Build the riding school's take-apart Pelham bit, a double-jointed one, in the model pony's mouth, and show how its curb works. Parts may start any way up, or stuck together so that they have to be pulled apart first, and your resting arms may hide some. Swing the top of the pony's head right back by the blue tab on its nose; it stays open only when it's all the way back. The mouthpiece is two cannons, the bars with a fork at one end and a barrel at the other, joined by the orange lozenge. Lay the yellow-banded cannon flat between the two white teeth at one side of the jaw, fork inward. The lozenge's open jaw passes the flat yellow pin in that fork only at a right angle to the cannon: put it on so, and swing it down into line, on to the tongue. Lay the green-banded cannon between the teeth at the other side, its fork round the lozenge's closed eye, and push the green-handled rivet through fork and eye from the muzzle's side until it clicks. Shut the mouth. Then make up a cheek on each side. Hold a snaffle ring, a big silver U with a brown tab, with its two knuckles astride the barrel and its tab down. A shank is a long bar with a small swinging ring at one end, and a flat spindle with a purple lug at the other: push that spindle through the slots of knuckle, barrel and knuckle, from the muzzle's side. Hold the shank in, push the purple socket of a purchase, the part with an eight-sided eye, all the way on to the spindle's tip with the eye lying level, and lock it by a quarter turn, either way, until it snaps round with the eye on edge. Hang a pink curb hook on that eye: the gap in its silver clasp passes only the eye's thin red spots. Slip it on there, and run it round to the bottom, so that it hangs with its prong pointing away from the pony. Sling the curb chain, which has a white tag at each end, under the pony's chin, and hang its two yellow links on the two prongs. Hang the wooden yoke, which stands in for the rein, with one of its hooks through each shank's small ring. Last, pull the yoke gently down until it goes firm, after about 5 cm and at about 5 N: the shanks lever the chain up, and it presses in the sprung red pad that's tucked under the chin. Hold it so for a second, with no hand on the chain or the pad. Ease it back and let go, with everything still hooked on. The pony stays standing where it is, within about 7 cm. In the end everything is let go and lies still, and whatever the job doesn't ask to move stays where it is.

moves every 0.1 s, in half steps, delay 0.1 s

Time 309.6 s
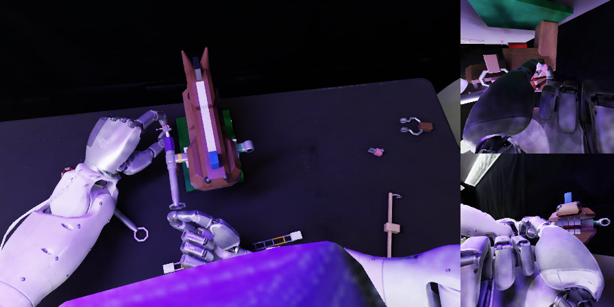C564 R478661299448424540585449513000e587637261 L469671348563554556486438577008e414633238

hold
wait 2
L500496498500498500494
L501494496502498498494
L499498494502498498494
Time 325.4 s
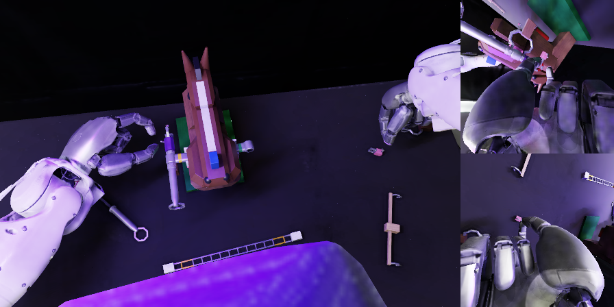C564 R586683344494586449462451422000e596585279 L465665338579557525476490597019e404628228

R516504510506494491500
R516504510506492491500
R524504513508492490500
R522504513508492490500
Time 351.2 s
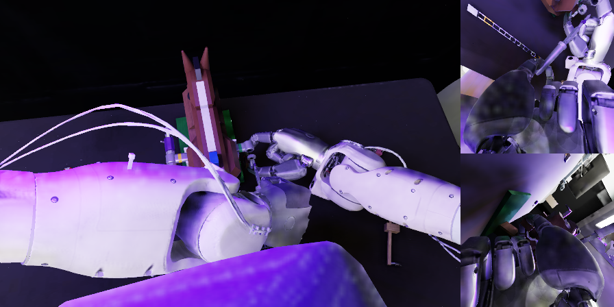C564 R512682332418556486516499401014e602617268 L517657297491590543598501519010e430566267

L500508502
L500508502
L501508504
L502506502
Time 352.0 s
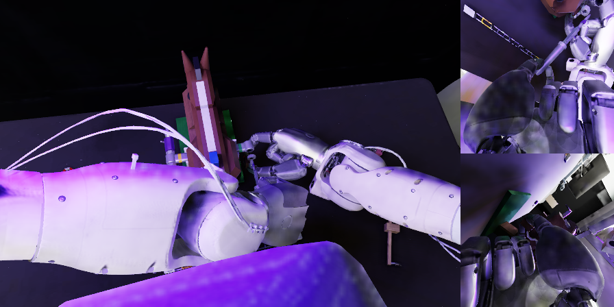C564 R512682332418556486516499401013e602617268 L517660298491590543598501519010e431568268

L502506502
L502506502e510494502
L500506502e510494502
L500506502
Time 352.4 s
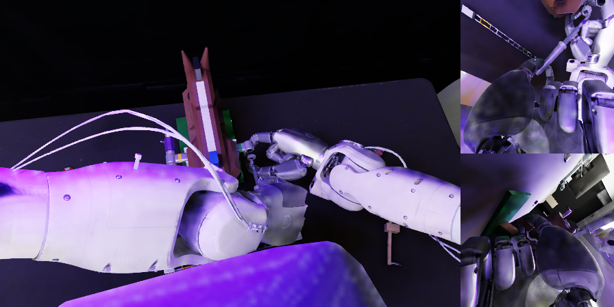C564 R512682332418556486516499401013e602617268 L517662299491590543598501519010e432568268

L500506502
hold
hold
hold
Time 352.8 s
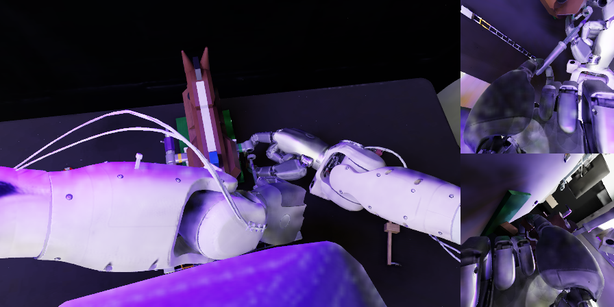C564 R512682332418556486516499401013e602617268 L516663299491590543598501519010e432568268

hold
R498498502500502498490
R498494502
R500492502502500498490
R502494502
R502496502
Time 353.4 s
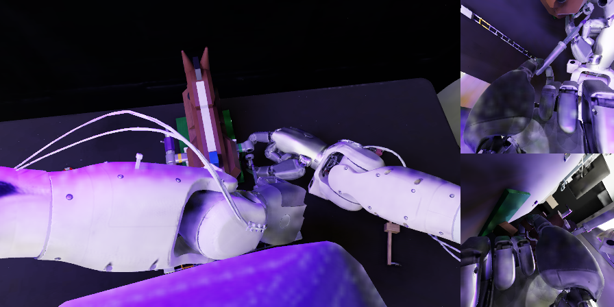C564 R511681332419557486516500401013e602616268 L517663299491590543598501519010e432568268

R502496502
R502494502
R502494502
R502494500
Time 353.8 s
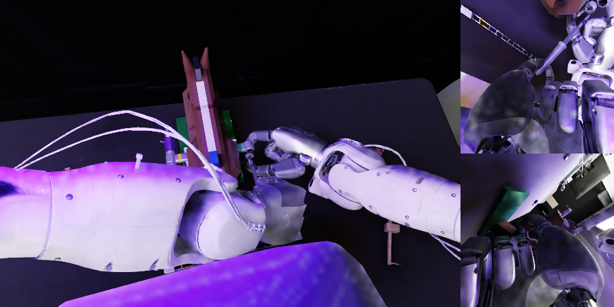C564 R511680332419557487516500401013e603615268 L517663299491590543598501519010e432568268

R502494500
R503494503
R503494503
R502494502
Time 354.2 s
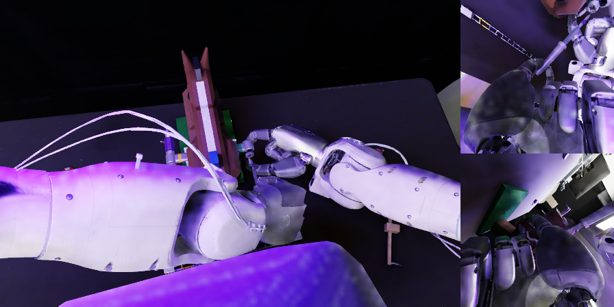C564 R511678332419557487516500401013e603615268 L517663299491590543598501519010e432568268

R502494500
R502494500
R502496502
R502494502
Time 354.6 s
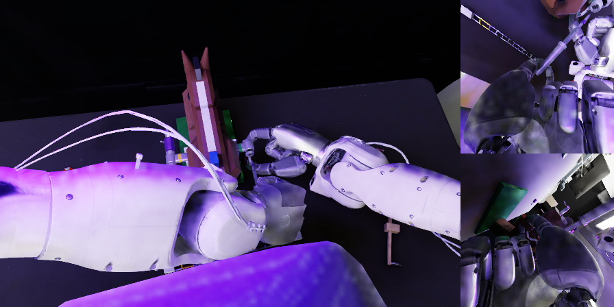C564 R511677332419557487516500401013e604614268 L517663299491590543598501519010e432568268

R502494500
R502494500
R502496502
R503498503
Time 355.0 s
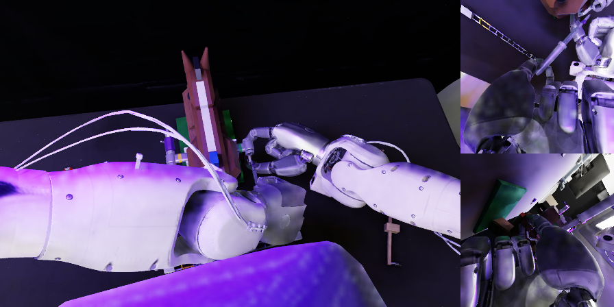C564 R511676332419557487516500401013e604614268 L517663299491590543598501519010e432568268

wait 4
L502500502
L501500506
L501500506500498498500
L501500506
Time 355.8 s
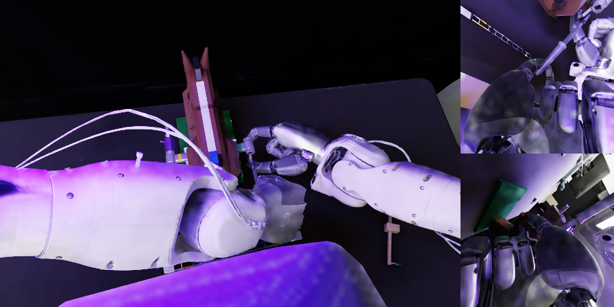C564 R511676332419557487516500401013e604613268 L517663300491590543598500519010e432568268

L501498506
L503498507500498498500
L503500507
L501500504
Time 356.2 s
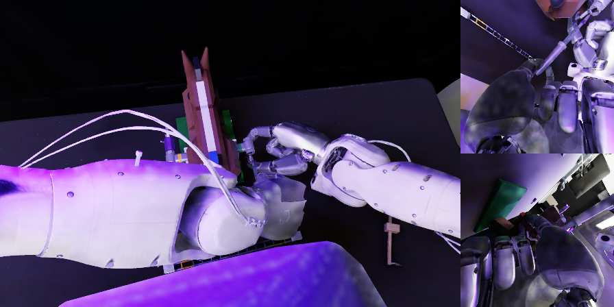C564 R511676332419557487516500401013e604613268 L517663301492590543598499521010e432569268

L499500504
L499500506
L499500504
L499500504
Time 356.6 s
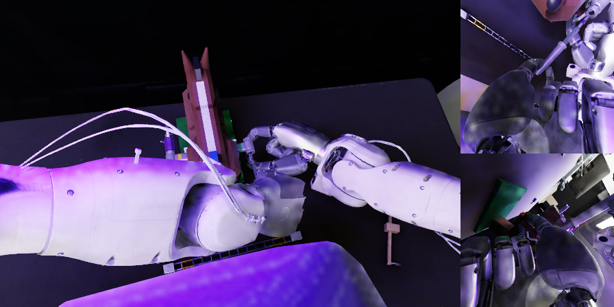C564 R511676332419557487516500401013e604613268 L517663302492590543598499521010e432569268

L499500506
L499500506e506490499
L499500506e506490499
L500498508
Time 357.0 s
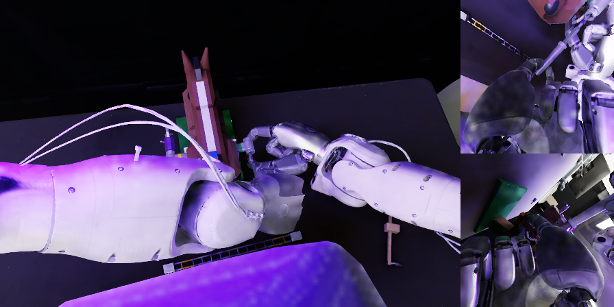C564 R511676332419557487516500401013e604613268 L517663303492590543598499521010e433568268

L499500506
L499500506
L498500508
L499500506
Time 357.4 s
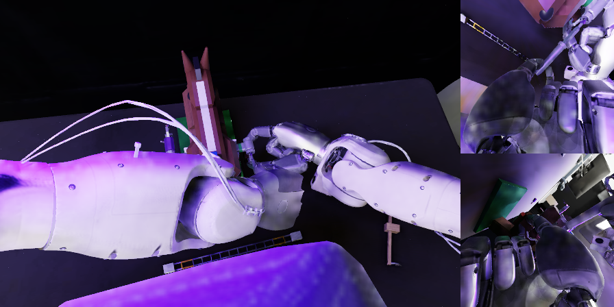C564 R511676332419557487516500401013e604613268 L516662305492590543598499521010e433568268

L499500506
L499500506
L499500506
L499500506
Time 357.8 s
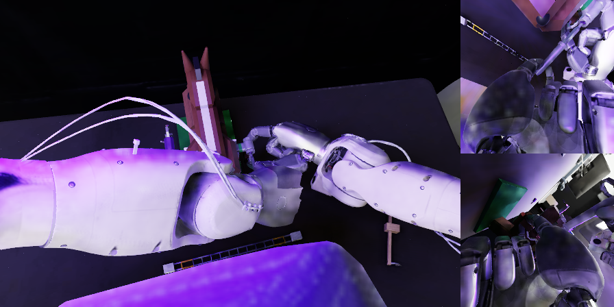C564 R511676332419557487516500401013e604613268 L516662306492590543598499521010e433568268

L499500506
L499500506
L499502506
L498502508
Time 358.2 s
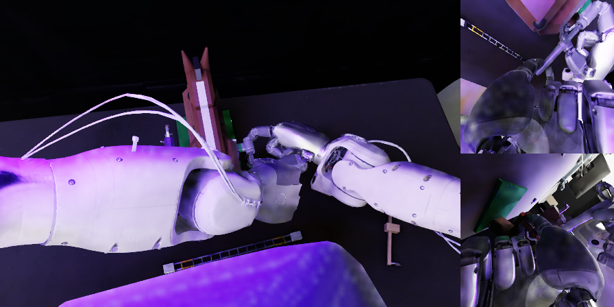C564 R511676332419557487516500401013e604613268 L516662307492590543598499521010e433568269

L499500506
L499500506
L498500508
L498500508
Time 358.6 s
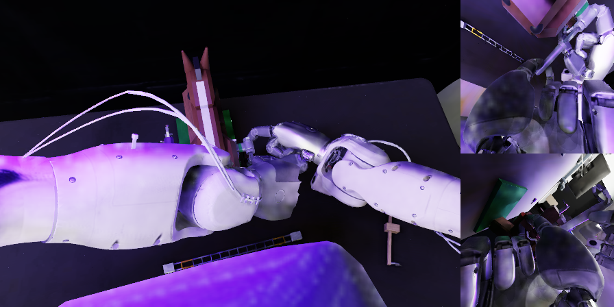C564 R511676332419557487516500401013e604613268 L516663308492590543598499521010e433568269

L500500500
L500500500
L499500504
hold
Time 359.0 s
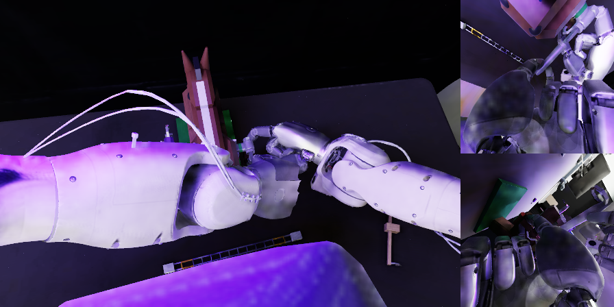C564 R511676332419557487516500401013e604613268 L516663309492590543598499521010e434568269

L500498498
L501498496
L500498500
L499498504
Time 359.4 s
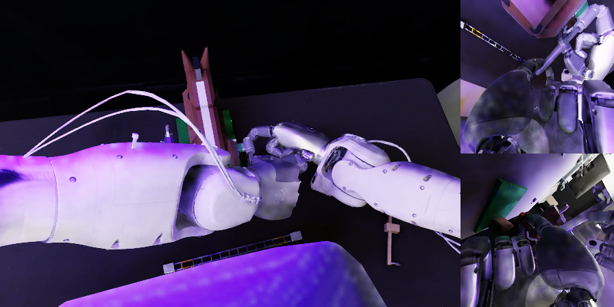C564 R511676332419557487516500401013e604613268 L516663308492590543598499521010e434568269

L499498506
L499500506
L499500506
L498498508
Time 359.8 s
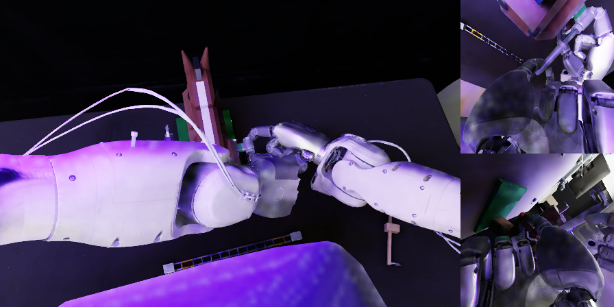C564 R511676332419557487516500401013e604613268 L515662309492590543598499521010e434568269

L499498506
hold
hold
hold
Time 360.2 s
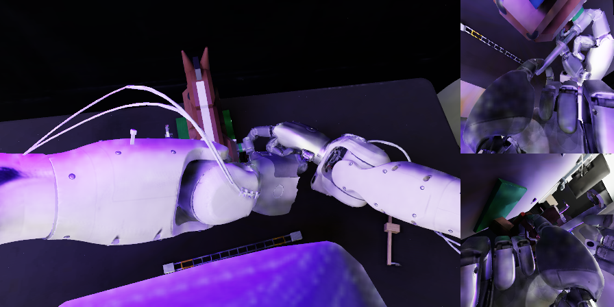C564 R511676332419557487516500401013e604613268 L515662310492590543598499521010e434568269

hold
R500500500500500498516
R500500500500500498516
R500500500500500500511
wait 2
